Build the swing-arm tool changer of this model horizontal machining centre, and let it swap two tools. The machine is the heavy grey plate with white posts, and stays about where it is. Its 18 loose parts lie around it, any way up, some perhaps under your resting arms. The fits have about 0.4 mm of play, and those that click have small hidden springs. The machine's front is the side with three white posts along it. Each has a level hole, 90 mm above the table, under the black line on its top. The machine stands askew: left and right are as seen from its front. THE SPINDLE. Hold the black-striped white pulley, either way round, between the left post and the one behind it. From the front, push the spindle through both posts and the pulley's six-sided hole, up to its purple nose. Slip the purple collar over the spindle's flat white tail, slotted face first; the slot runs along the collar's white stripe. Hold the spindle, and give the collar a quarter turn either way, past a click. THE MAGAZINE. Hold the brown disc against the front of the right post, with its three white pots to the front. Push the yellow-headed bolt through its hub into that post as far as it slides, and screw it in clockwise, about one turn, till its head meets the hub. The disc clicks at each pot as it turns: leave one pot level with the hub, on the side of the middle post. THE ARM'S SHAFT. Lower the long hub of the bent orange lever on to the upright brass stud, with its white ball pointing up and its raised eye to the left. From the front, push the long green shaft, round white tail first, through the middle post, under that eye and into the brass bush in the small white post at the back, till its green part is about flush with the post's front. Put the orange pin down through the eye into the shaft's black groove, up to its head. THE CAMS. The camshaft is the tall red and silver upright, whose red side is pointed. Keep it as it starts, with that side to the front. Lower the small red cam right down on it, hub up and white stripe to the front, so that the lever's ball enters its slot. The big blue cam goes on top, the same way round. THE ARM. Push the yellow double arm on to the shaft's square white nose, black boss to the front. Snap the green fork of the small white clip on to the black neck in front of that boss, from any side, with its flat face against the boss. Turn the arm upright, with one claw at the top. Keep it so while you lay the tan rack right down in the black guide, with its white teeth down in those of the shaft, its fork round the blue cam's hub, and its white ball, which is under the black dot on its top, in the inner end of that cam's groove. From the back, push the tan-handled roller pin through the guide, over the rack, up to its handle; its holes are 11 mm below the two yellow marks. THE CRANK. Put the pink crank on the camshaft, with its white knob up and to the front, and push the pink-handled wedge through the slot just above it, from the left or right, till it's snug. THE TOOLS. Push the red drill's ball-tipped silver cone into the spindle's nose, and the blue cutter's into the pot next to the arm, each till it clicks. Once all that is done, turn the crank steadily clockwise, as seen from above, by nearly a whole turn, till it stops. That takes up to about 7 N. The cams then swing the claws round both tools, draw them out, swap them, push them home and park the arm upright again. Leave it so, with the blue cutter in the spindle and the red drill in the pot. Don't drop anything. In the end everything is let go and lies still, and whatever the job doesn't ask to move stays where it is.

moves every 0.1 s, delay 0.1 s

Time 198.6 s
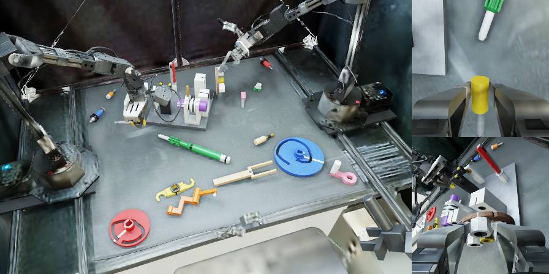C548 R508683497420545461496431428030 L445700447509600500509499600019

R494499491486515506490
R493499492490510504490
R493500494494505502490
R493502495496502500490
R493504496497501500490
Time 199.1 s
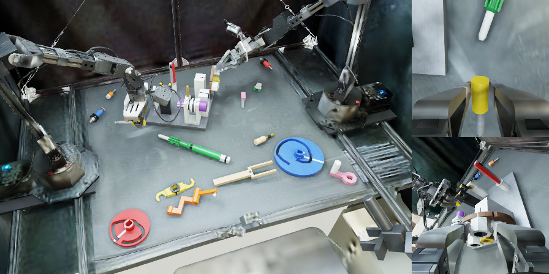C548 R505682496412536468491423437030 L445700448509600500509499600019

R492504496
R492503497
R493502497
R496502497
R498502497
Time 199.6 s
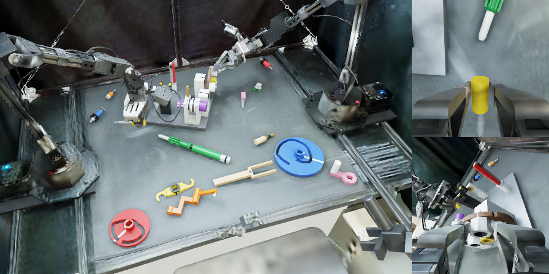C548 R502682496412536468491422438030 L445700448509600500509499600019

R498502496
R498502496
R498502496
R498502497
R498502497
R499501497
R499501497
R499501497
R499501497
R500501497
R500501498
R500501498
R500501498
R500501498
R500502498
R500501498
hold
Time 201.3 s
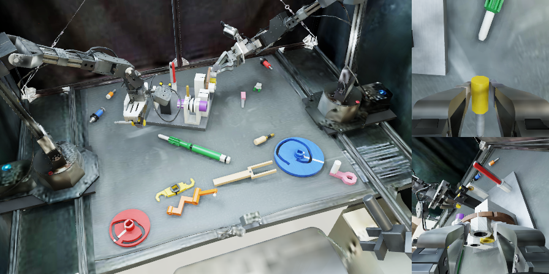C548 R502683495412536468491422438030 L445700448509600500509499600019

hold
hold
R499500499499500499490
R499500497498499498490
R499500498
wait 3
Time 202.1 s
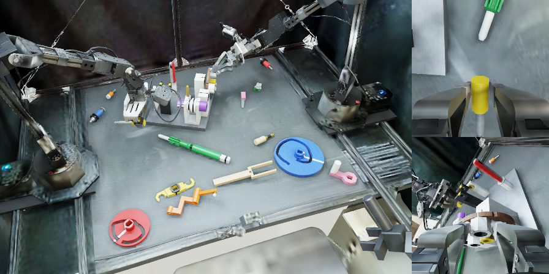C548 R502683495413536466490421440030 L445700448509600500509499600019

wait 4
R499501500
R498501501
R497500501
R496500501500501500490
R497500500
hold
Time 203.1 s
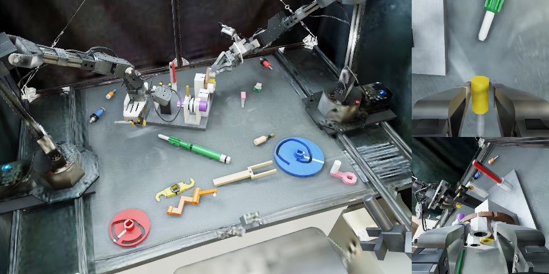C548 R501683495413537467490421440030 L445700448509600500509499600019

hold
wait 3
R499500500
R498500500
R497500501
R496499501
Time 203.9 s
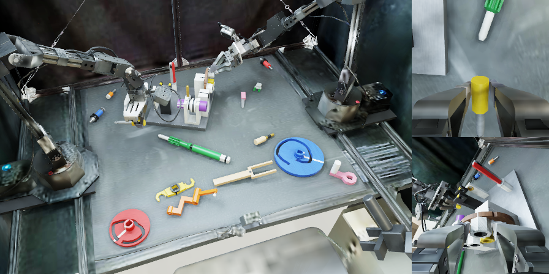C548 R500683495413537467490421440030 L445700448509600500509499600019

R498499500
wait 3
R499500501
hold
R498500501
R498500501
hold
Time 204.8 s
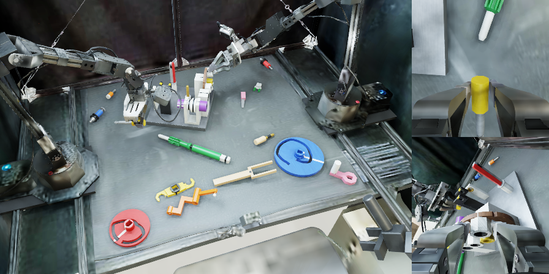C548 R499683495413537467489421440030 L445700448509600500509499600019

R500500500
hold
R501499500
R502499500
R503500500
R503500500
R504500500
R504500500
R503498501
R502498502
R503498502
R502498501
R502498501
R502498501
R502498502
R502498502
R502498502
R502499501
